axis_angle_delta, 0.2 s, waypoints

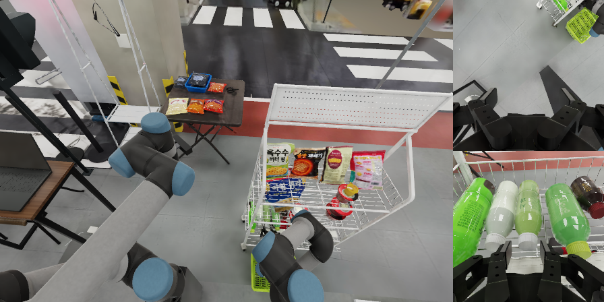R 412 -284 -455, 83 2 -56, -1 -100 -4, 39. L 334 243 306, 0 0 -100, -67 -74 0, 85. Camera -62 19 956, 65 3 -76, 7 -100 2

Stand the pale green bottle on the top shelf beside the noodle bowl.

right position: 0.8 -0.1 -0.4; rotation: 0.51 -0.53 -0.68 0.6; gripper: 3.9
left position: 0.0 0.0 0.0
